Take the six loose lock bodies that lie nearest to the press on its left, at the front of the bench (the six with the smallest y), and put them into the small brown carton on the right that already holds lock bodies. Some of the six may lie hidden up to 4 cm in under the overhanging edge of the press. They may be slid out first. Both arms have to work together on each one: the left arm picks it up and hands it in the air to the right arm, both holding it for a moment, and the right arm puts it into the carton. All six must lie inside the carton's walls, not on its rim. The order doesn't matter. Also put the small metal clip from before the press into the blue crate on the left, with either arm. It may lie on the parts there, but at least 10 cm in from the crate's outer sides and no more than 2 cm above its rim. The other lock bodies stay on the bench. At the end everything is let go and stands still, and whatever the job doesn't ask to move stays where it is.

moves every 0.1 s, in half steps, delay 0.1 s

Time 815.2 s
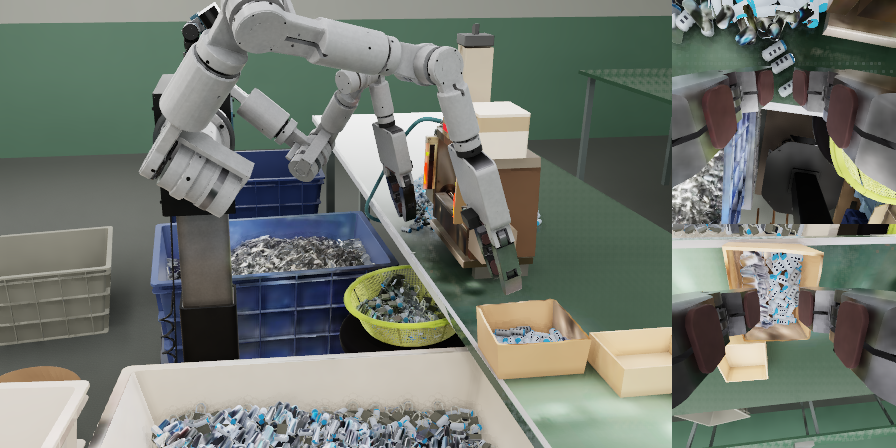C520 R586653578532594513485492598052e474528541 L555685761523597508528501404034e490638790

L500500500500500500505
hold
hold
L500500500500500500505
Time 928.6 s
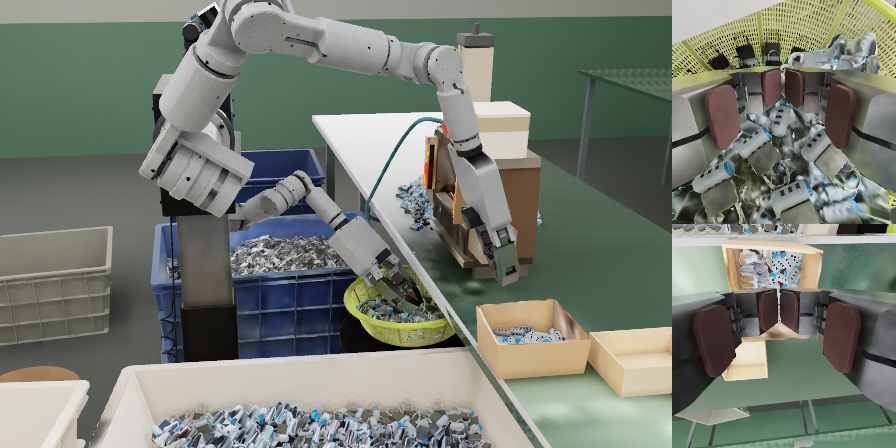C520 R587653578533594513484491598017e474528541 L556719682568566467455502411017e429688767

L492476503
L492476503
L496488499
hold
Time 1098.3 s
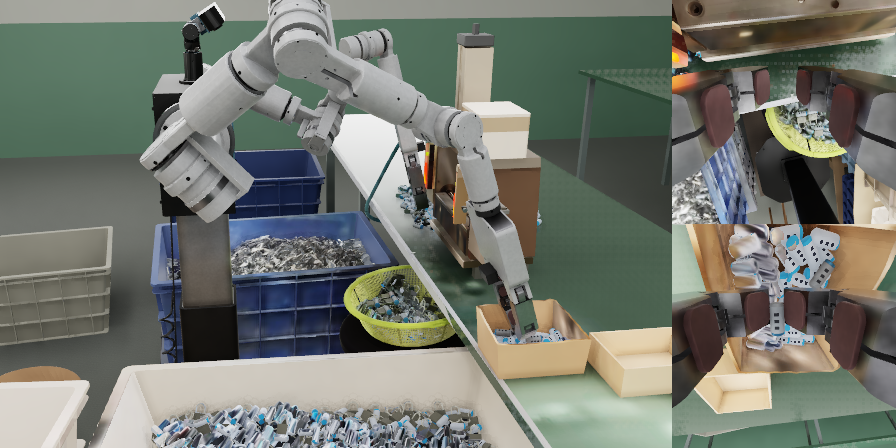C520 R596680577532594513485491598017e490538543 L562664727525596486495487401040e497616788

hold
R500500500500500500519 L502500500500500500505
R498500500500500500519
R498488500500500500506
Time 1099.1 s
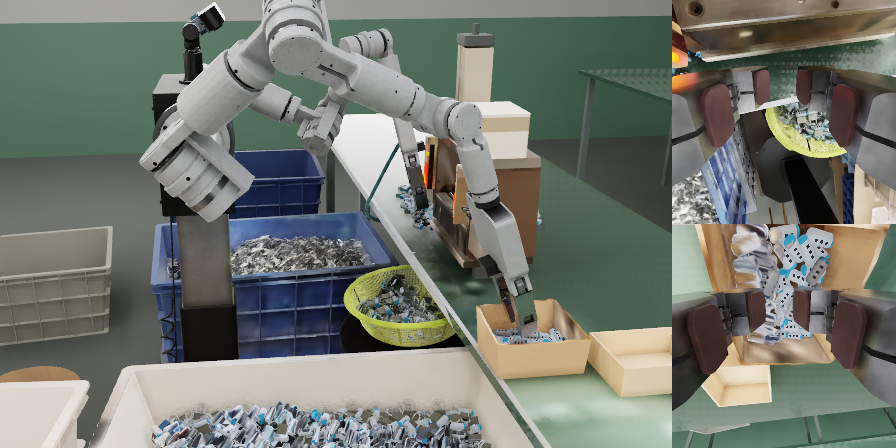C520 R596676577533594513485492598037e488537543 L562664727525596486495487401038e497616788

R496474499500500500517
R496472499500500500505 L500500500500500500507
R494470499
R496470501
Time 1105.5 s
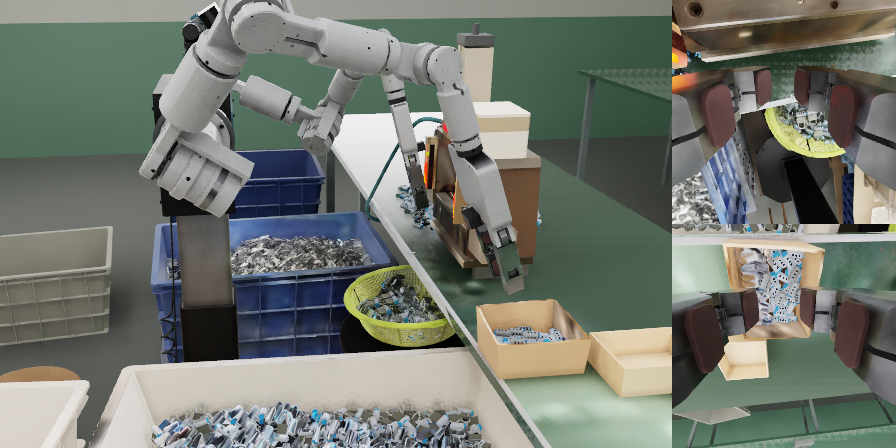C520 R587653578533593513485492598053e474528541 L562664726525596486495487401038e497616788

hold
hold
hold
L500500500500500500505
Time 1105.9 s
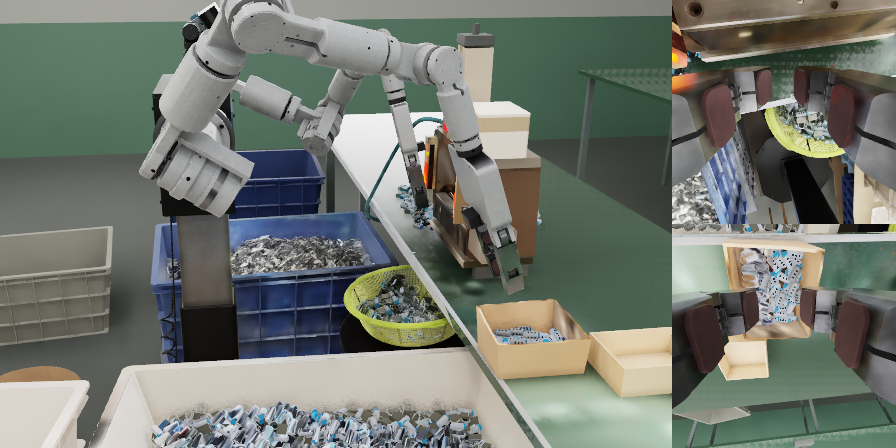C520 R587653578533593513485492598052e474528541 L562664726525596486495487401038e497616788

hold
hold
hold
L500500500500500500506
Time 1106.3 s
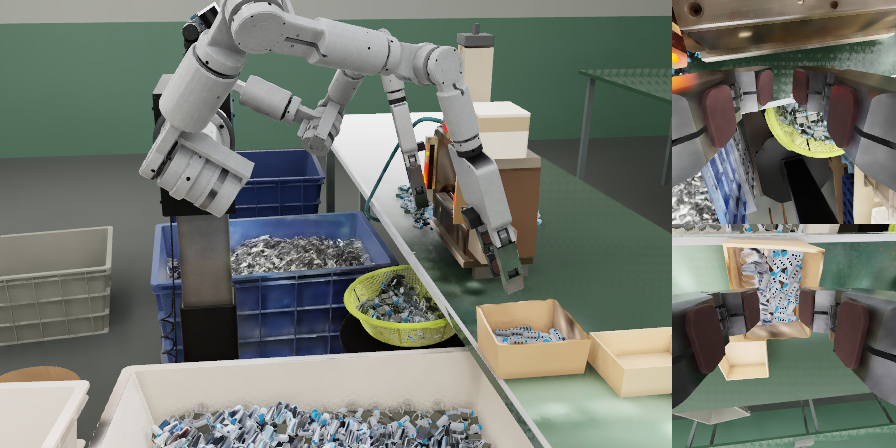C520 R587653578533593513485492598052e474528541 L562664726525596486495487401037e497616788

hold
hold
hold
L500500500500500500508
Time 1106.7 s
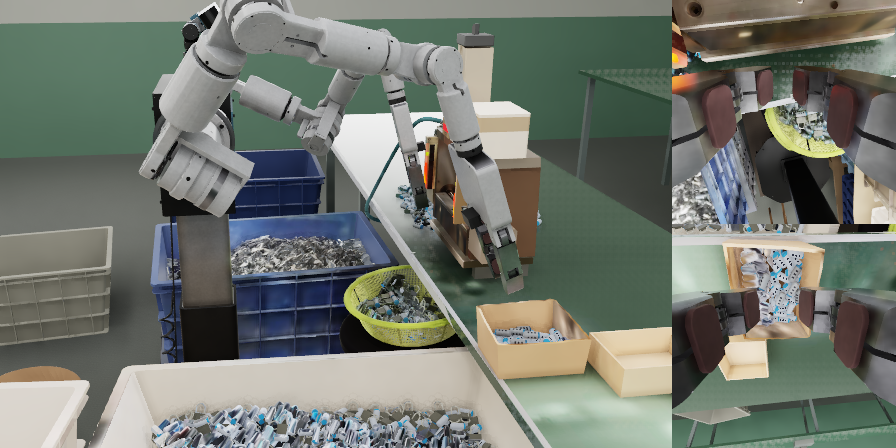C520 R587653578533593513485492598053e474528541 L562664726525596486495487401036e497616788

hold
hold
L500500500500500500507
hold
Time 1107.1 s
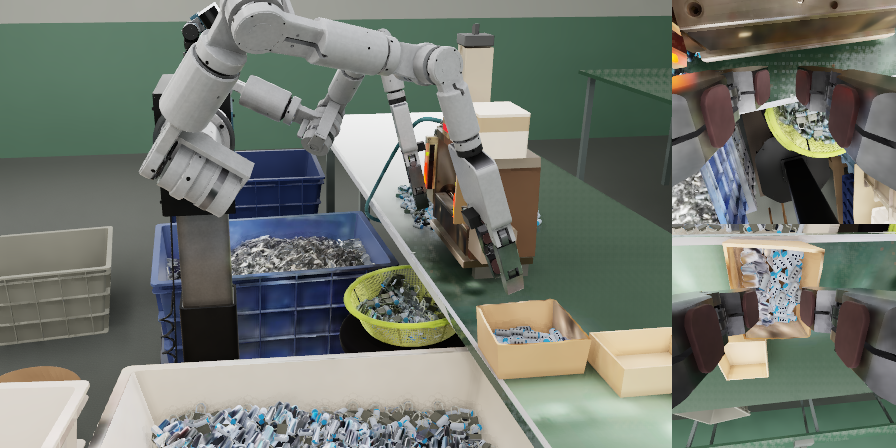C520 R587653578533593513485492598053e474528541 L562664726525596486495487401040e497616788

hold
hold
L500500500500500500508
hold
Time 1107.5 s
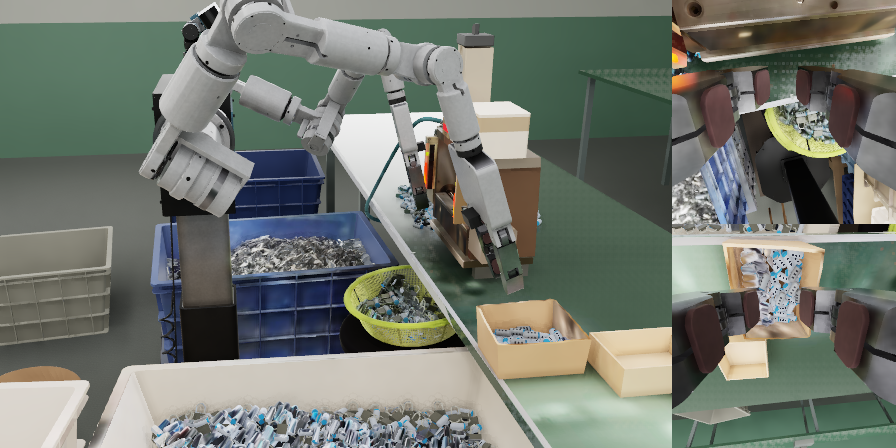C520 R587653578533593513485492598052e474528541 L562664726525596486495487401040e497616788

hold
hold
L500500500500500500506
hold
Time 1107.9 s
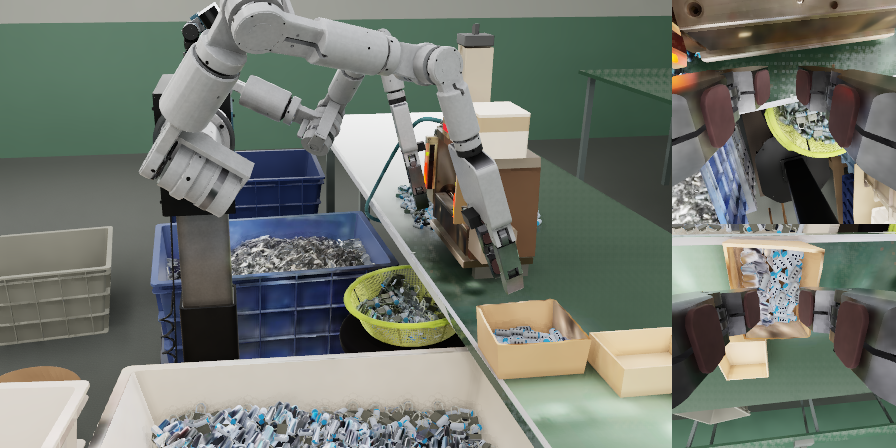C520 R587653578533593513485492598052e474528541 L562664726525596486495487401040e497616788

hold
hold
L500500500500500500508
hold
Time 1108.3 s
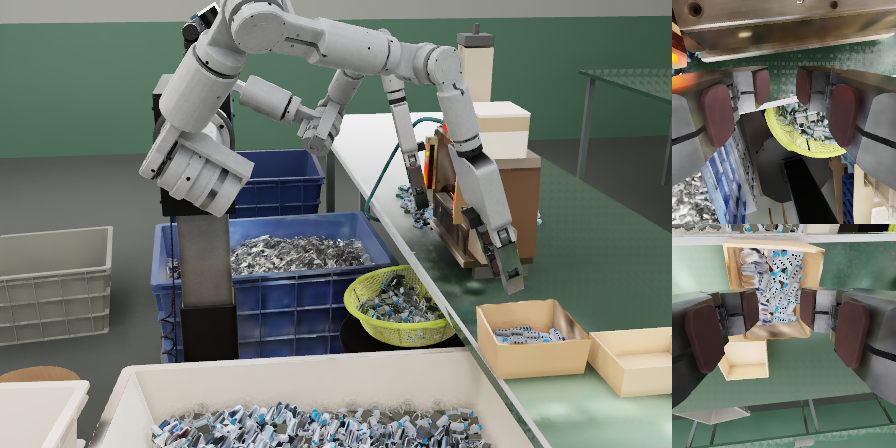C520 R587653578533593513485492598053e474528541 L562664726525596486495487401039e497616788

hold
L500500500500500500507
hold
hold
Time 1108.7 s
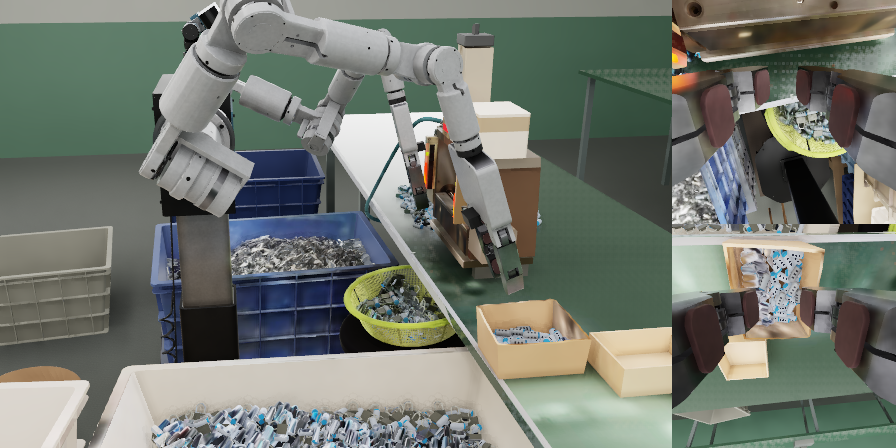C520 R587653578533593513485492598052e474528541 L562664726525596486495487401038e497616788

hold
L500500500500500500507
hold
hold
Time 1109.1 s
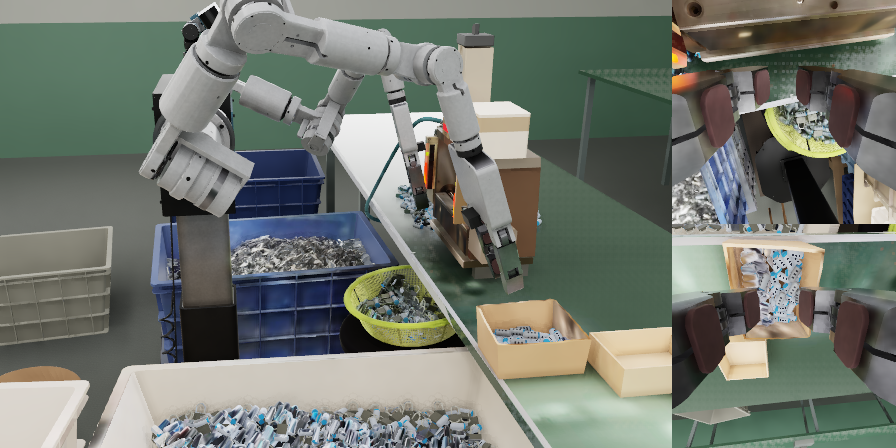C520 R587653578533593513485492598052e474528541 L562664726525596486495487401037e497616788

hold
L500500500500500500508
hold
hold
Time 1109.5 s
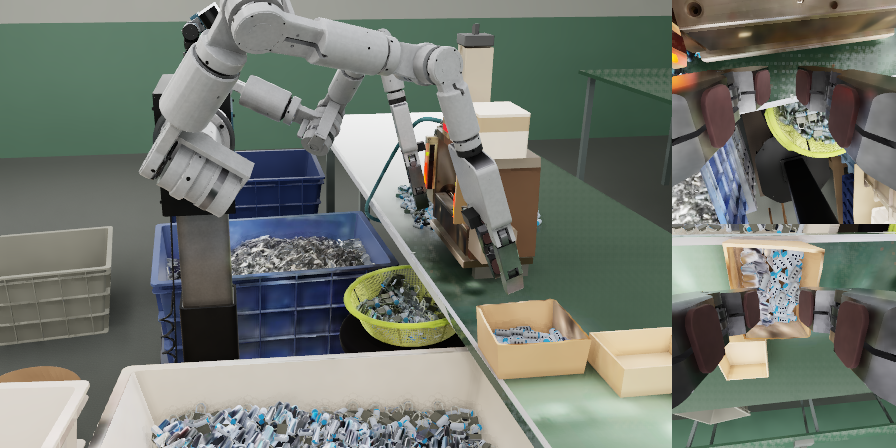C520 R587653578533593513485492598053e474528541 L562664726525596486495487401036e497616788

L500500500500500500505
L500500500500500500505
hold
hold
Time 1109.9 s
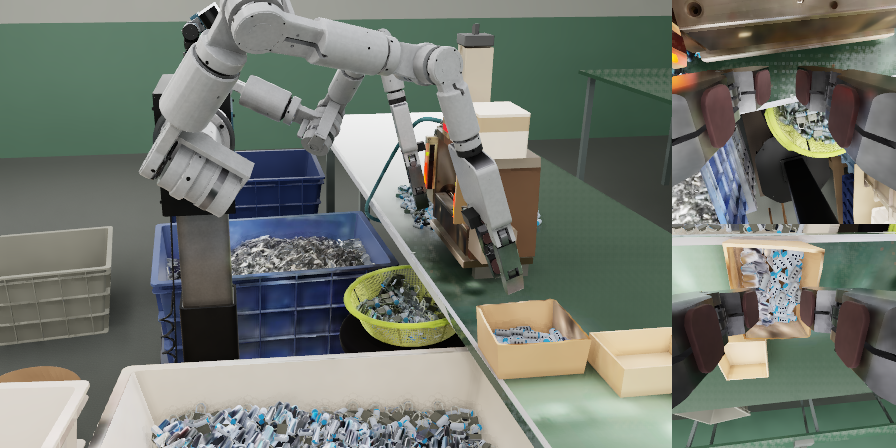C520 R587653578533593513485492598053e474528541 L562664726525596486495487401035e497616788

L500500500500500500506
hold
hold
hold
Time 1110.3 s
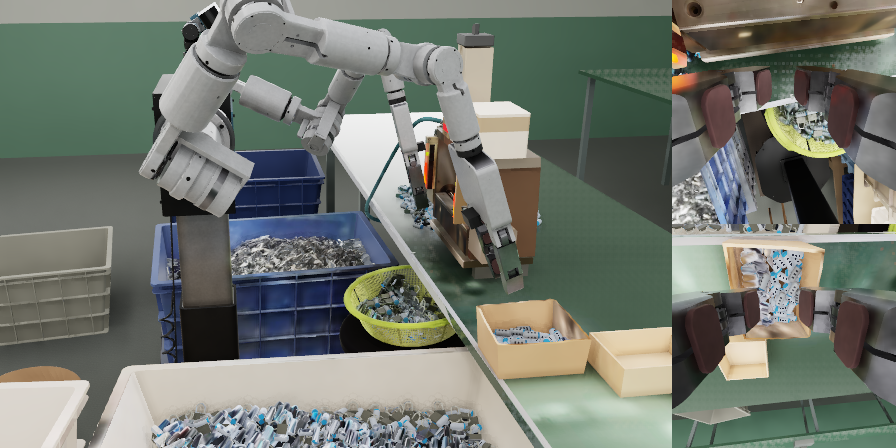C520 R587653578533593513485492598051e474528541 L562664726525596486495487401034e497616788

L500500500500500500507
hold
hold
hold
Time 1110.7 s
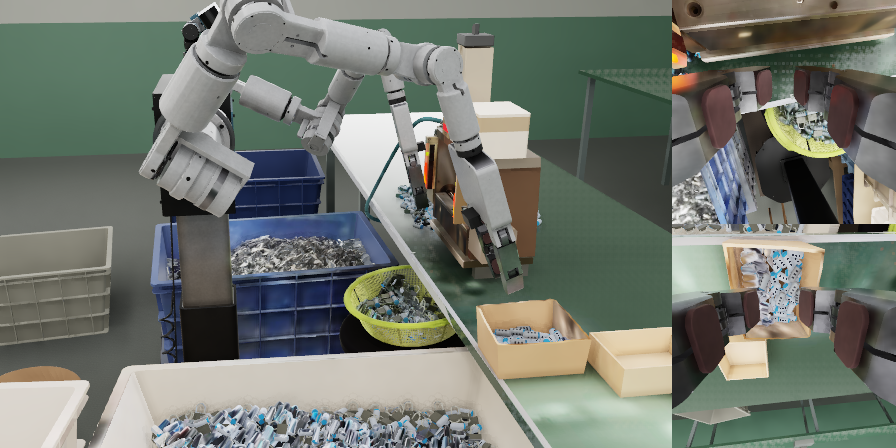C520 R587653578533593513485492598053e474528541 L562664726525596486495487401033e497616788

L500500500500500500508
hold
hold
hold
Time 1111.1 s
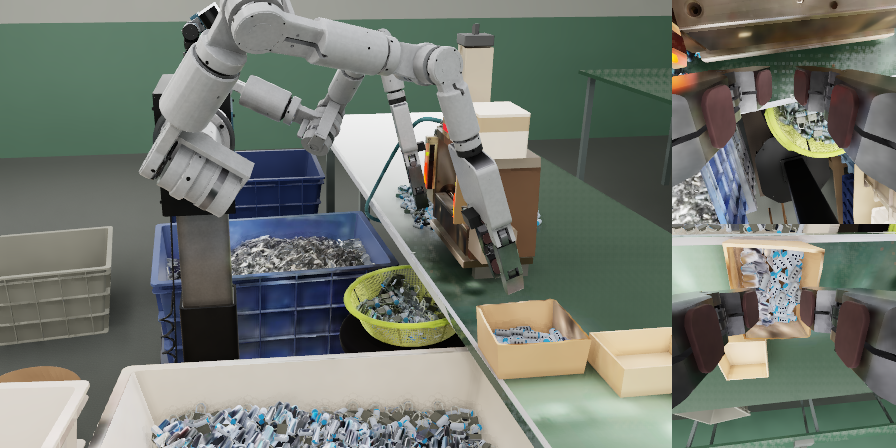C520 R587653578533593513485492598053e474528541 L562664726525596486495487401033e497616788

L500500500500500500507
hold
hold
hold
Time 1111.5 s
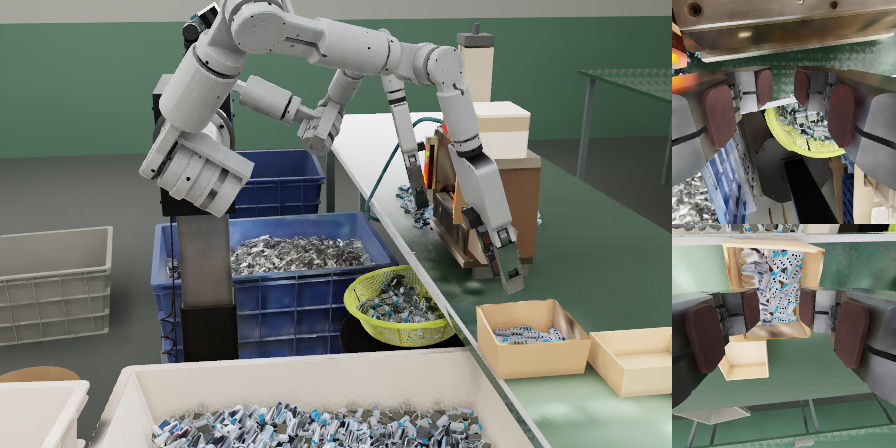C520 R587653578533593513485492598052e474528541 L562664726525596486495487401033e497616788

L500500500500500500508
hold
hold
hold
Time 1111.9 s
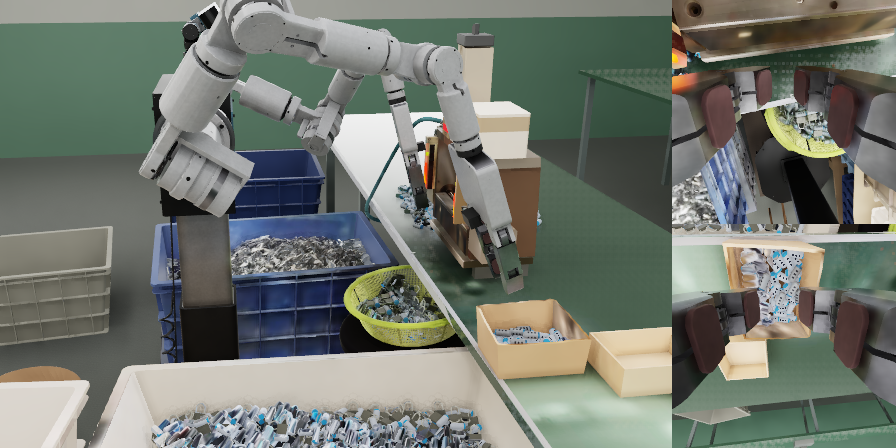C520 R587653578533593513485492598052e474528541 L562664726525596486495487401033e497616788

L500500500500500500507
hold
hold
hold
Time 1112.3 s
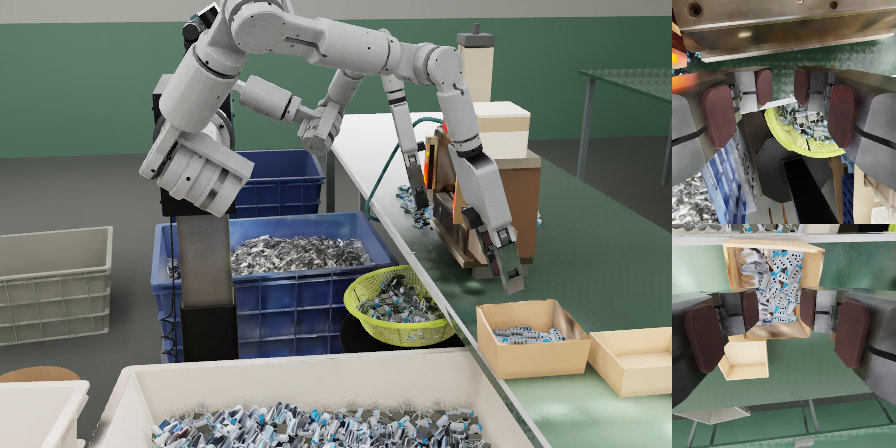C520 R587653578533593513485492598053e474528541 L562664726525596486495487401033e497616788

L500500500500500500509
hold
hold
L500500500500500500506
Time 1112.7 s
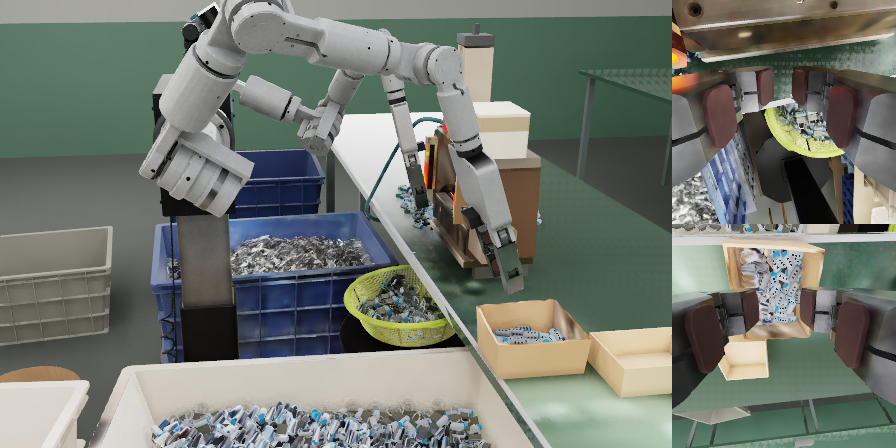C520 R587653578533593513485492598052e474528541 L562664726525596486495487401035e497616788

hold
hold
hold
L500500502500500500507
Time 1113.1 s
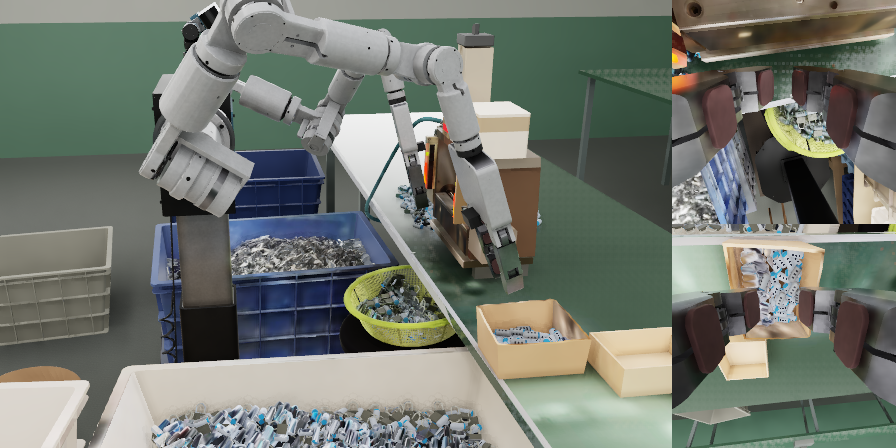C520 R587653578533593513485492598052e474528541 L562664726525596486495487401035e497616788

hold
hold
hold
L500500500500500500509
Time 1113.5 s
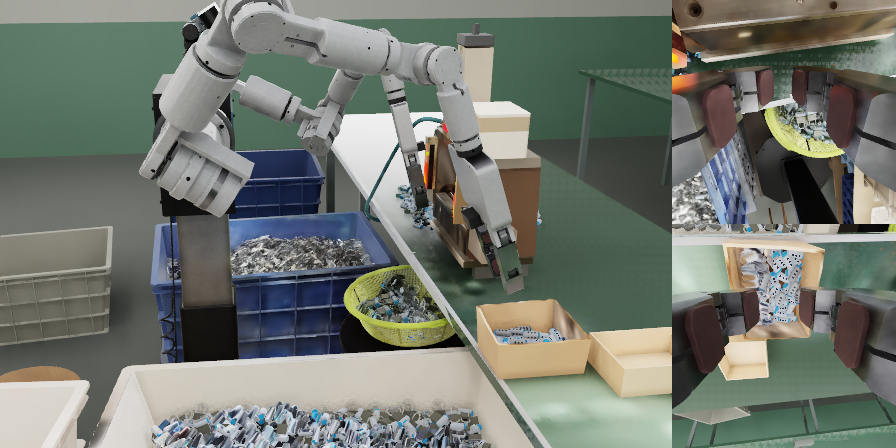C520 R587653578533593513485492598053e474528541 L562664726525596486495487401036e497616787

hold
L491504509504502499500e496520485
L469512532508500497500e486562456
L448518549507496497505e473590437
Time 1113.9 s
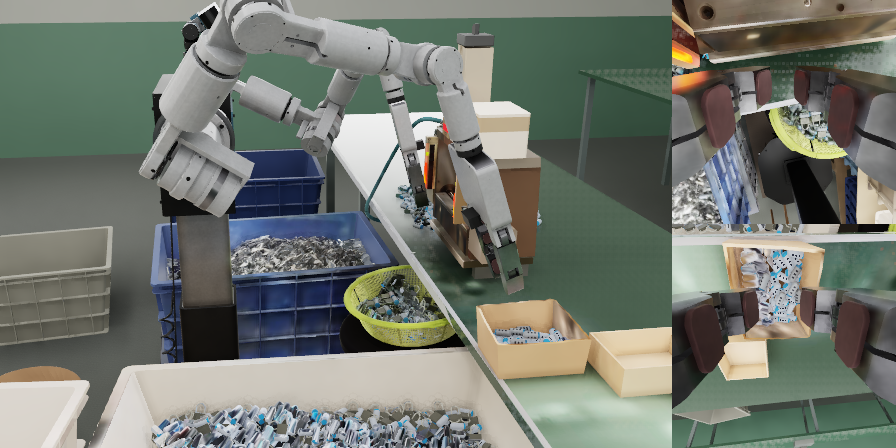C520 R587653578533593513485492598053e474528541 L561664730526596489496490401038e497618785

L450520539502496500500e473574448
L472514512e485534476
L492504497498500502507
hold
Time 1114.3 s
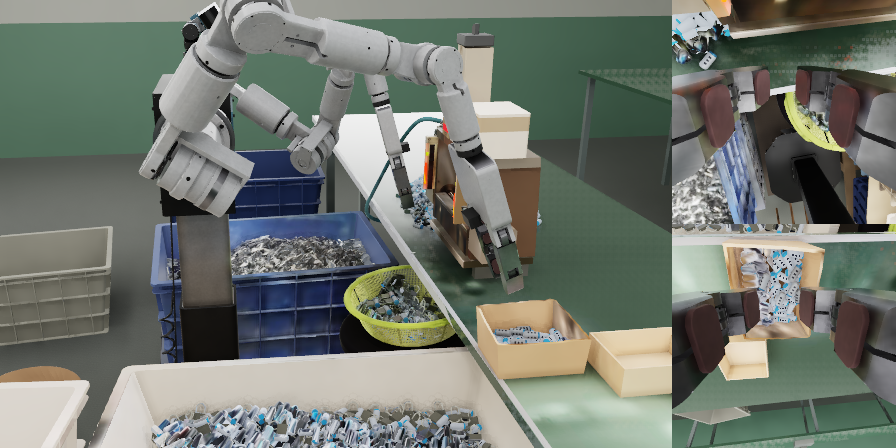C520 R587653578533593513485492598052e474528541 L553667736527596492497492400040e493630777

hold
hold
L500500498500500500507
hold
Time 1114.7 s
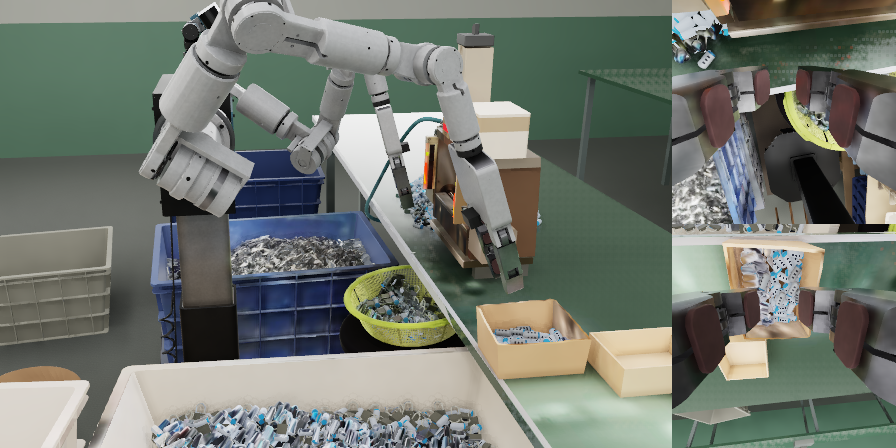C520 R587653578533593513485492598052e474528541 L553667736527596491497492400040e493630777

hold
hold
L500500500500500500508
hold
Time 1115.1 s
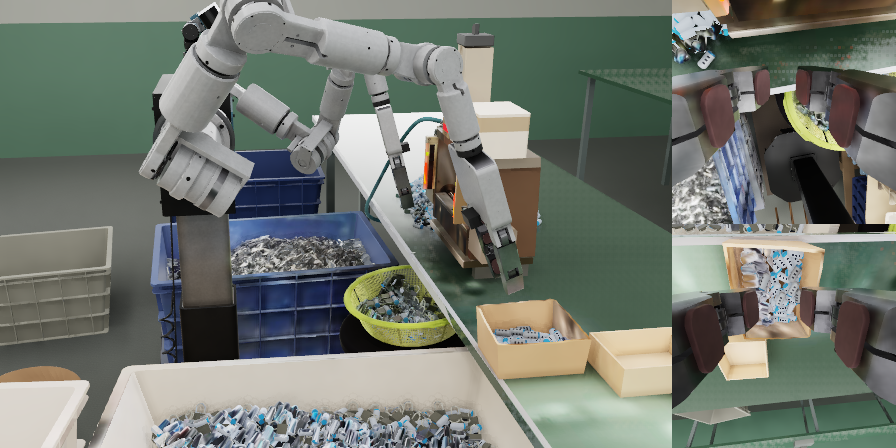C520 R587653578533593513485492598053e474528541 L553667736527596491497491400040e493630777

hold
hold
L500500500500500500506
hold
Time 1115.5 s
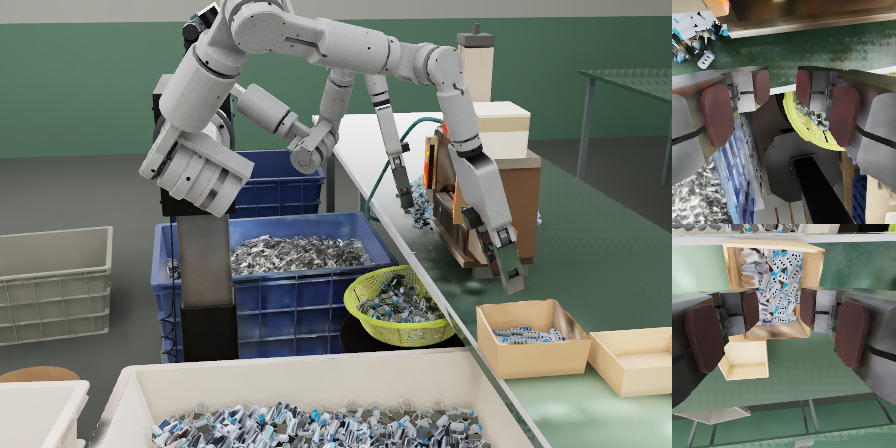C520 R587653578533593513485492598052e474528541 L553667736527596491497491400040e493630777

hold
L500500500500500500506
L500500500500500500505
hold
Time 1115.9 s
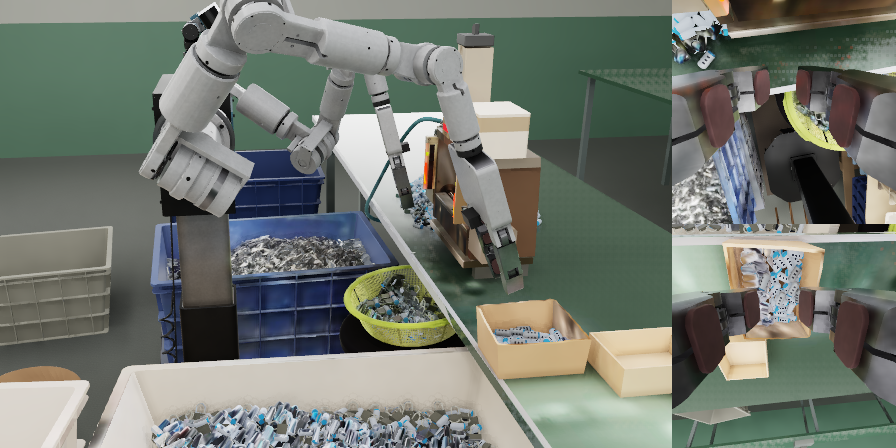C520 R587653578533593513485492598052e474528541 L553667736527596491497491400038e493630777

hold
L500500500500500500507
hold
hold
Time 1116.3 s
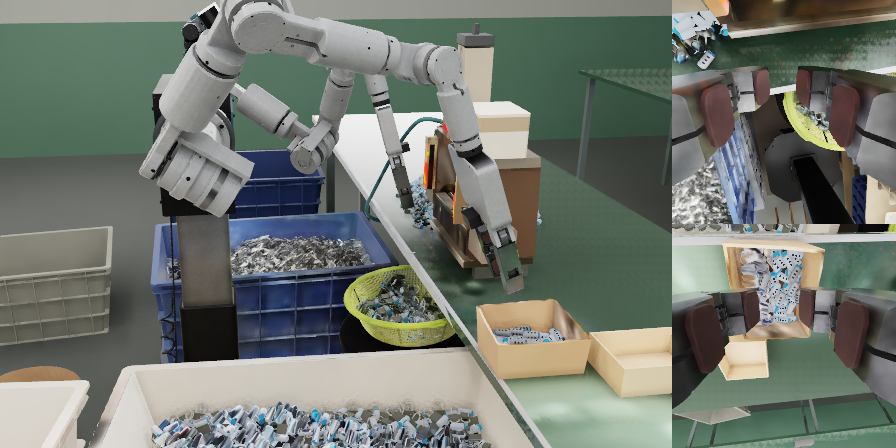C520 R587653578533593513485492598053e474528541 L553667736527596491497491400038e493630777

hold
L500500500500500500508
hold
hold
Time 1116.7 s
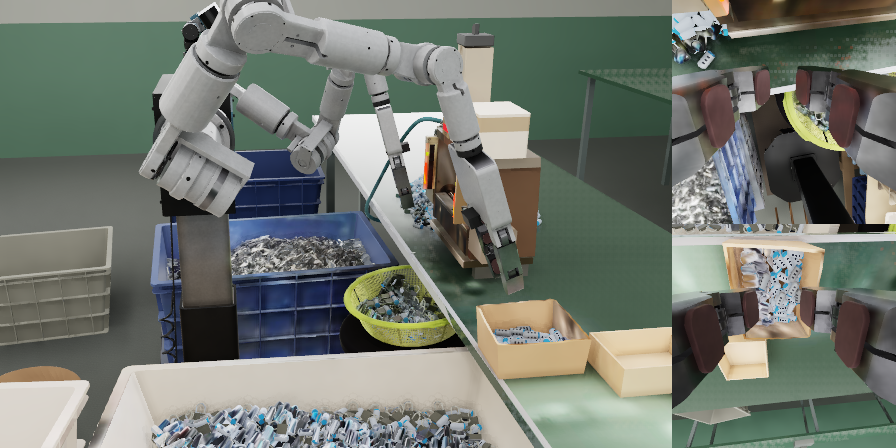C520 R587653578533593513485492598053e474528541 L553667736527596491497491400035e493630777

L500500500500500500506
hold
hold
hold
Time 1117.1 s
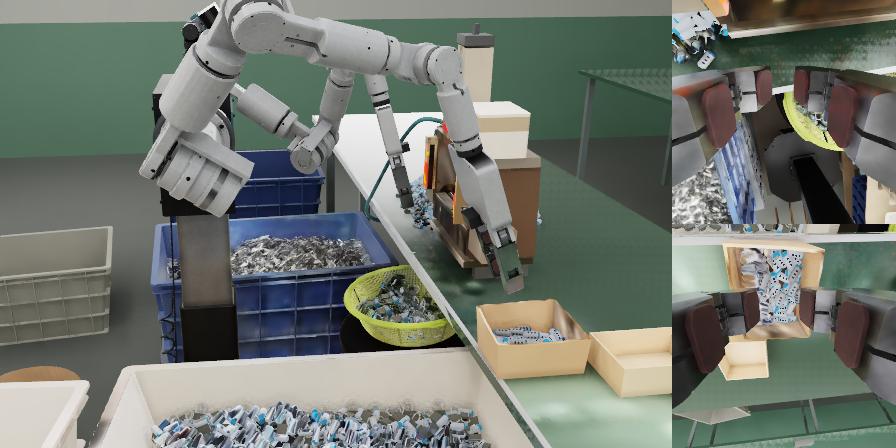C520 R587653578533593513485492598052e474528541 L553667736527596491497491400032e493630777

L500500500500500500509
hold
hold
hold
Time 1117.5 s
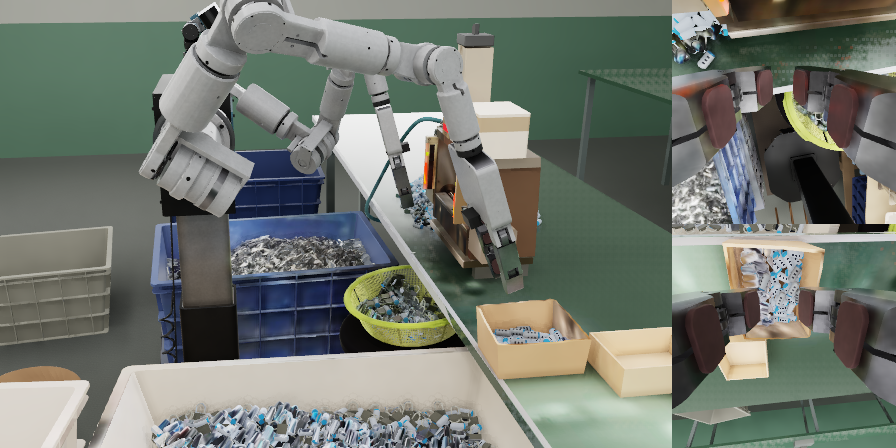C520 R587653578533593513485492598052e474528541 L553667736527596491497491400033e493630777

L500500500500500500507
L503504507502500498500e498504500
L508516525513498496500e496510497
L515528547523498493500e493518495
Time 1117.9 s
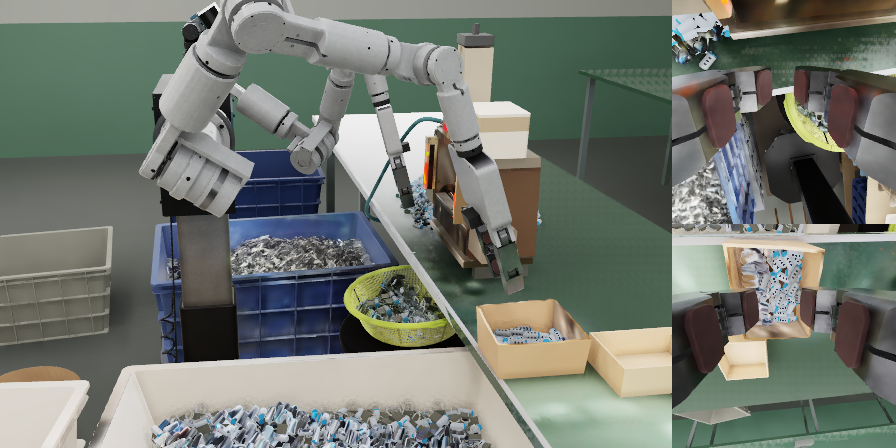C520 R587653578533593513485492598053e474528541 L554667737528596493498493400033e493631777

L521532564532498488508e489528490
L520528574537498485500e486534488
L517520575541500484500e484538488
L514508569543500484500e484536486
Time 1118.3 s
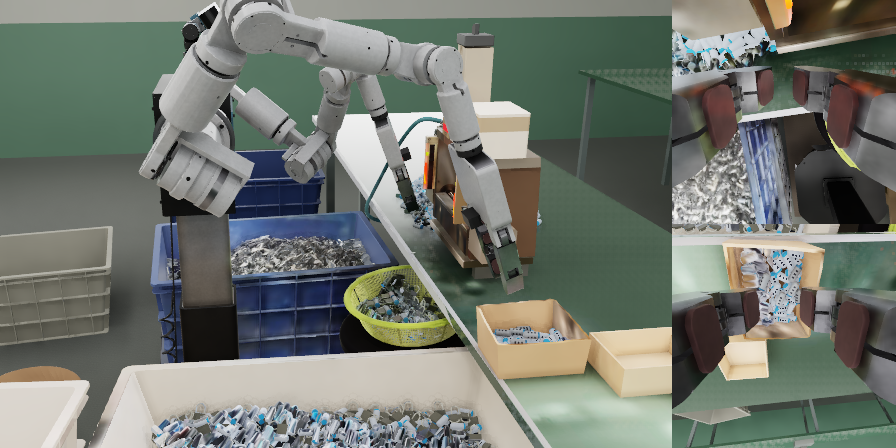C520 R587653578533593513485492598052e474528541 L558673752537591517500518402033e491637775

L510496558541502482508e482536483
L506488543537504483500e482534487
L499484532530502486500e484530488
L497484520522502489500e485522490
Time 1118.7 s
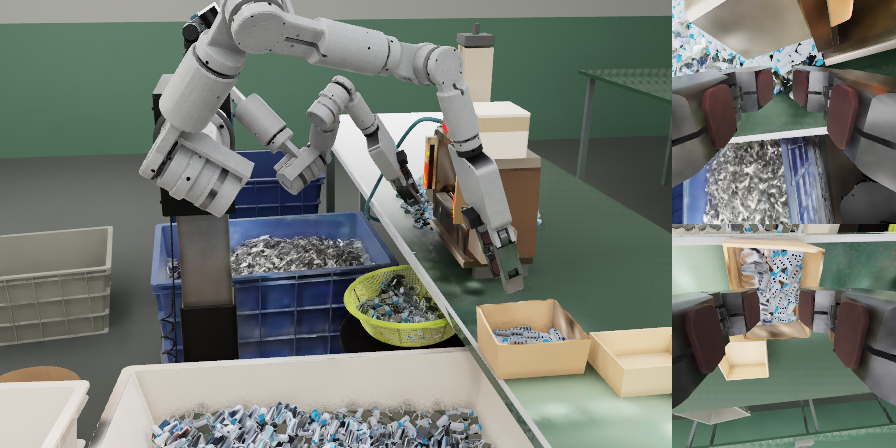C520 R587653578533593513485492598052e474528541 L561671764548577541504546411034e487644772

L497490508513502494505e491514495
Le496506499
hold
L500500500500500500506
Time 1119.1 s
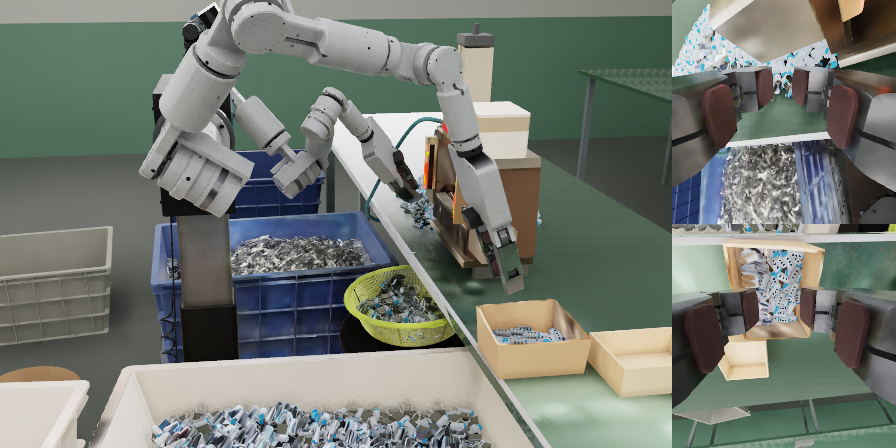C520 R587653578533593513485492598053e474528541 L560669766552571547505553415035e486646771

hold
hold
hold
L500500500500500500508
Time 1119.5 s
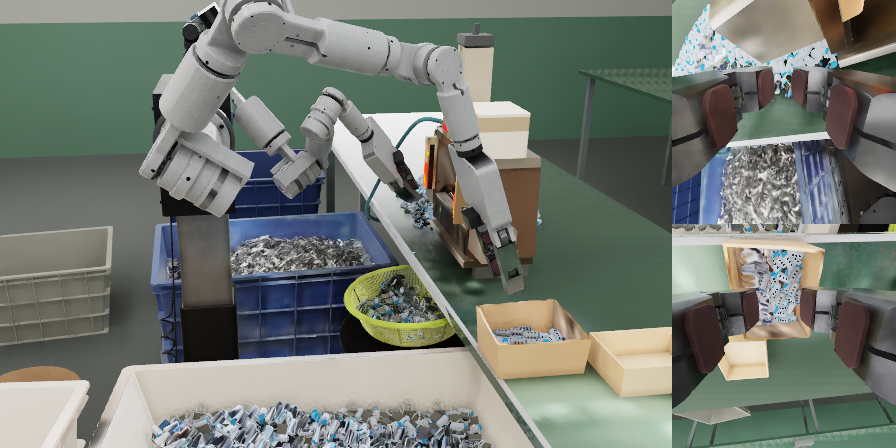C520 R587653578533593513485492598052e474528541 L560669766552571547505553415035e486646771

hold
hold
hold
L500500500500500500509
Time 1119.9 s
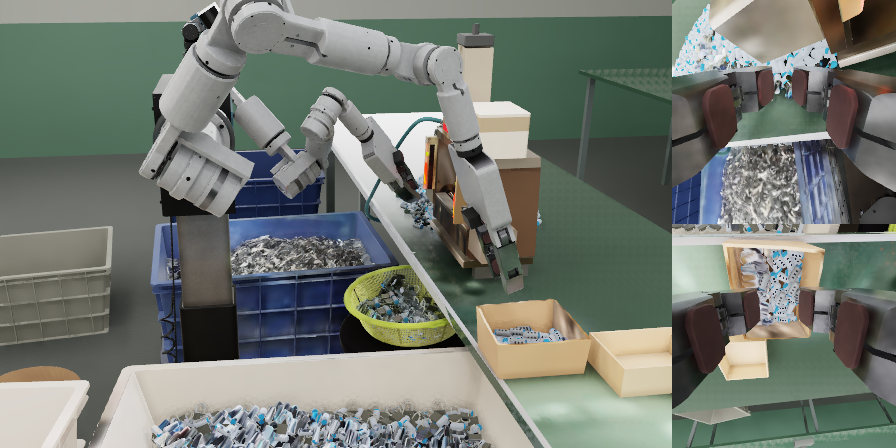C520 R587653578533593513485492598052e474528541 L560669766552571547505553415036e486646771

hold
hold
L500500500500500500505
hold
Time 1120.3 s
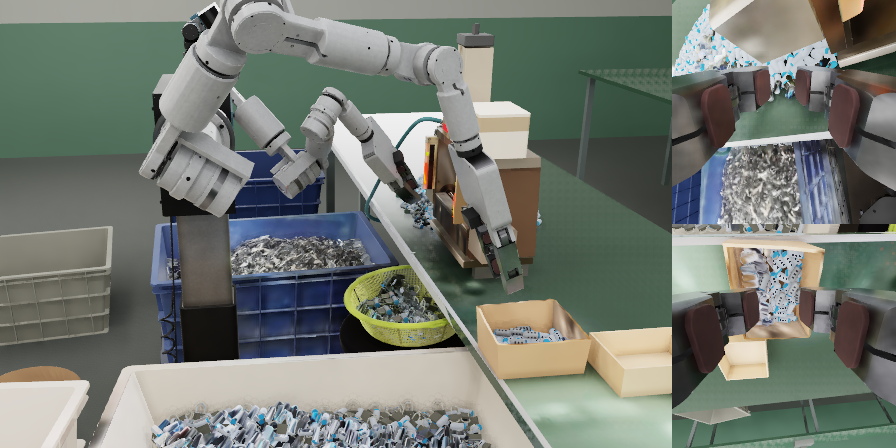C520 R587653578533593513485492598053e474528541 L560669766552571547505553415039e486646771

hold
hold
L500502500500500500507
hold
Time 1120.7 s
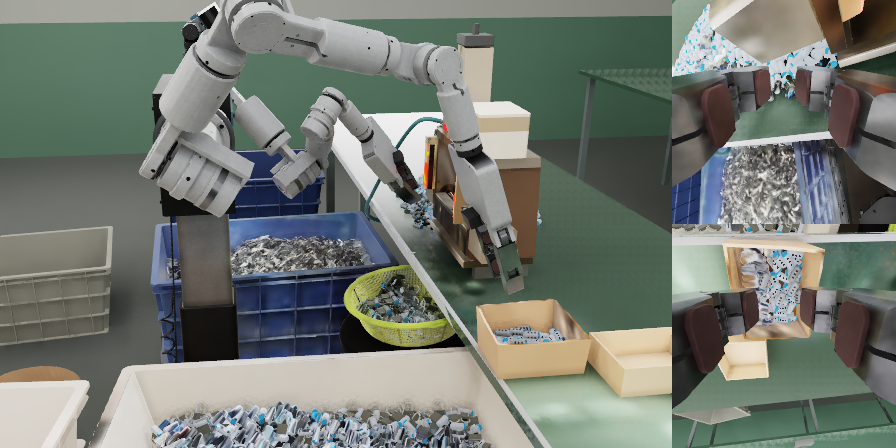C520 R587653578533593513485492598052e474528541 L560669766552571547505553415039e486646771

hold
hold
L500500500500500500507
hold
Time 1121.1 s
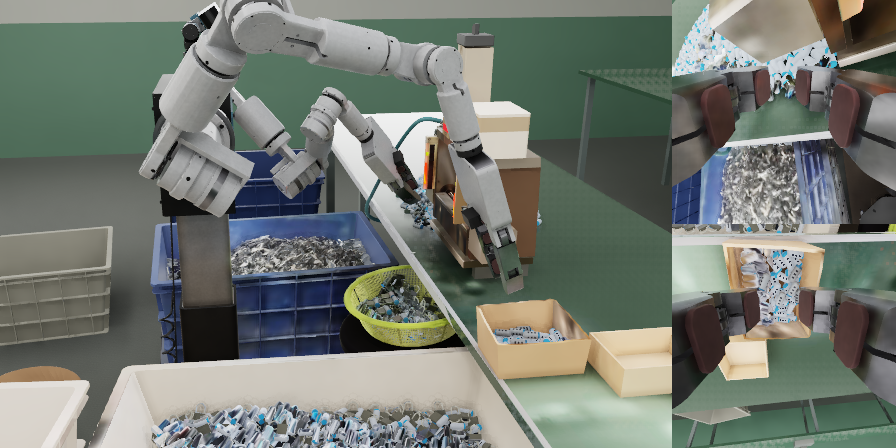C520 R587653578533593513485492598052e474528541 L560669766552571547505553415040e485646771

hold
hold
L500500500500500500508
hold
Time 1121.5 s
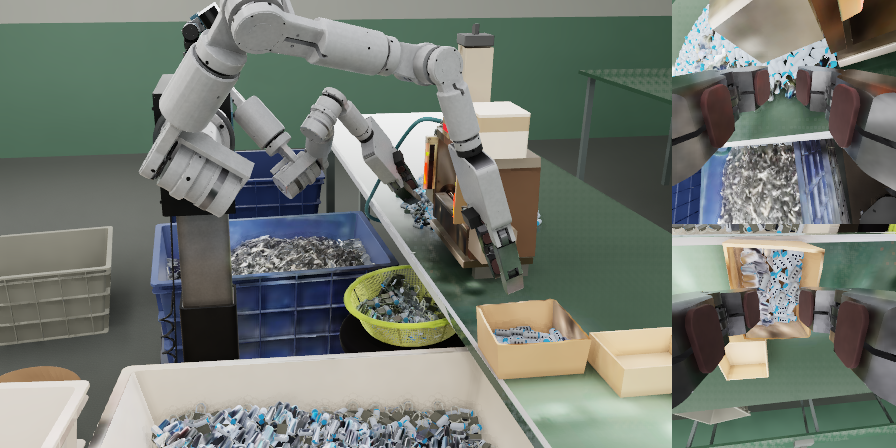C520 R587653578533593513485492598053e474528541 L560669766552571547505553415040e485646771

hold
hold
L500500500500500500507
hold
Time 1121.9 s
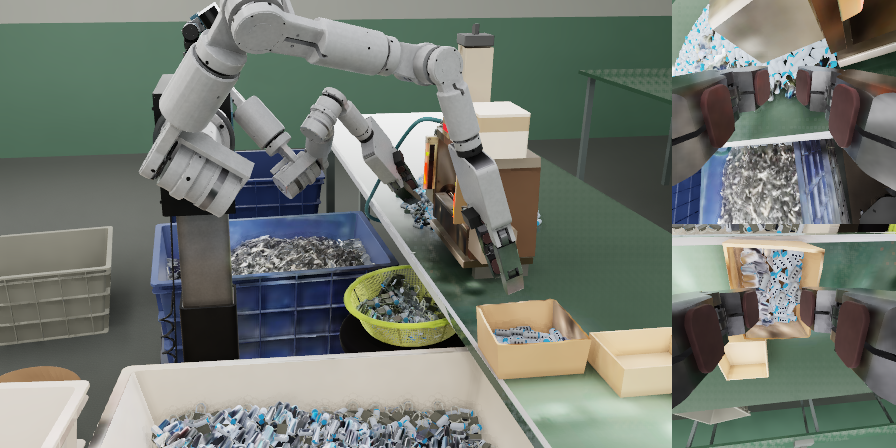C520 R587653578533593513485492598053e474528541 L560669766552571547505553415039e485646771

hold
L500500500500500500506
hold
hold
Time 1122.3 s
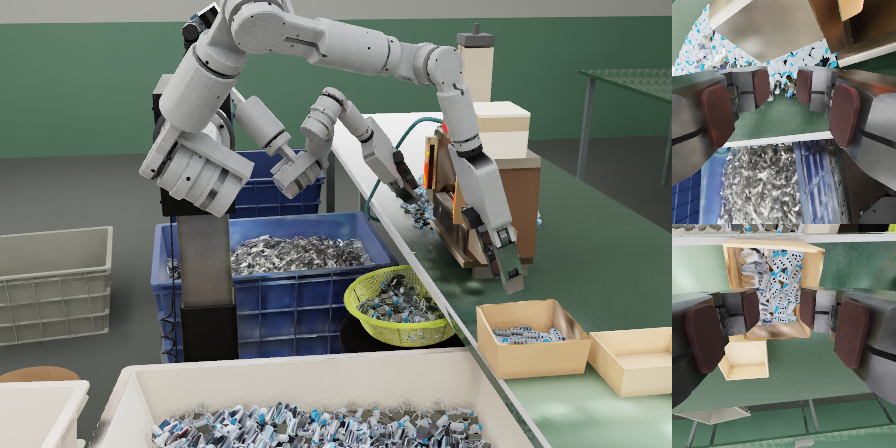C520 R587653578533593513485492598052e474528541 L560669766552571547505553415039e485646771

hold
L500500500500500500507
hold
hold
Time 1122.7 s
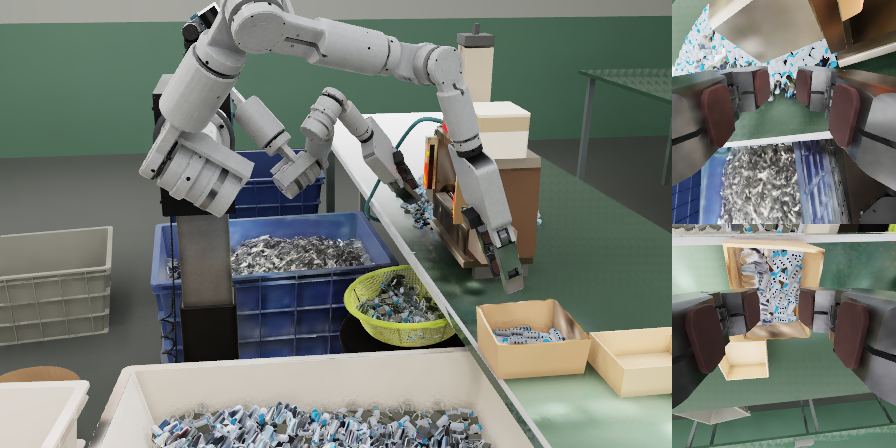C520 R587653578533593513485492598052e474528541 L560669766552571547505553415037e485646771

hold
L500500500500500500508
hold
hold
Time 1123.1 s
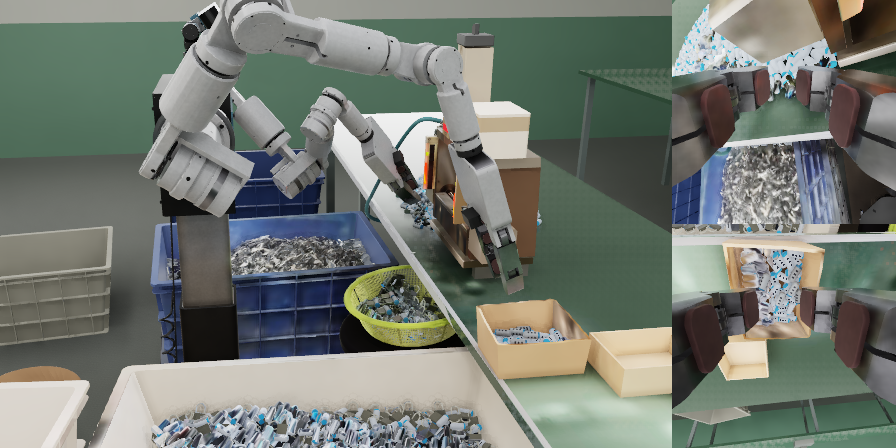C520 R587653578533593513485492598053e474528541 L560669766552571547505553415037e485646771

hold
L502504500499498496506e496508501
L506516499494492489500e484524498
L511532496486482482500e471542492
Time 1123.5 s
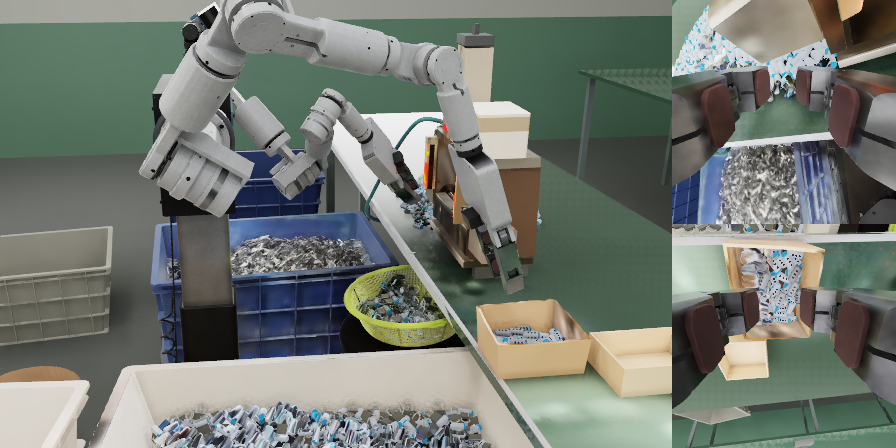C520 R587653578533593513485492598052e474528541 L561670766553570547507552415036e484648770

L511544494481476475500e458558486
L510546497480472469505e443568486
L505546497481470465500e432572482
L498540498481472463500e426570481
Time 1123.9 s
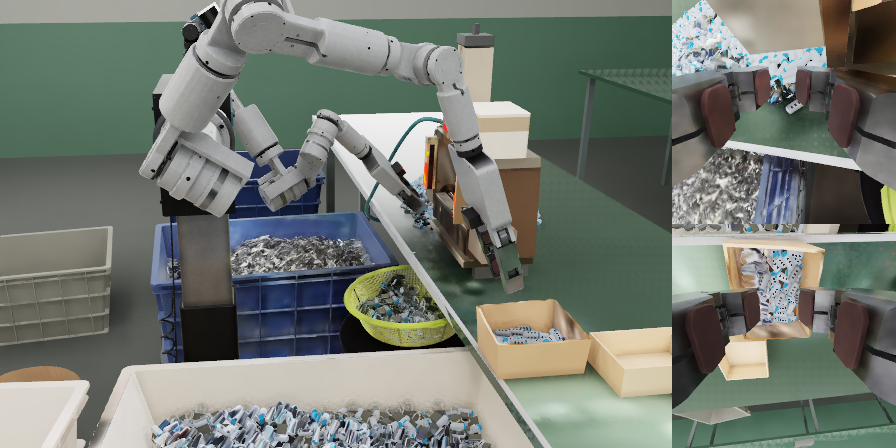C520 R587653578533593513485492598052e474528541 L564677765559565549534535413035e475660768

L492534497481474463506e422568481
L486526498485478467505e426556481
L486514498488482472500e434544482
L486510496491488478500e447532486
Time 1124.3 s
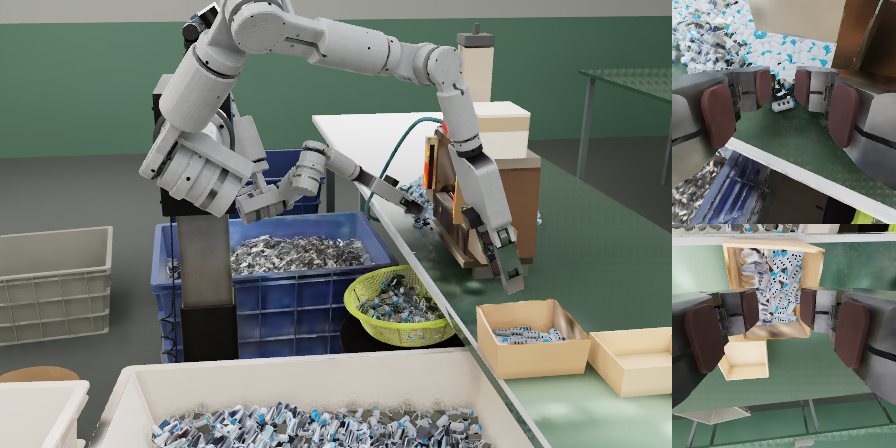C520 R587653578533593513485492598053e474528541 L563682765566554553557511418033e460672764

L490506497494494487508e467520493
L494504499e488508498
hold
hold
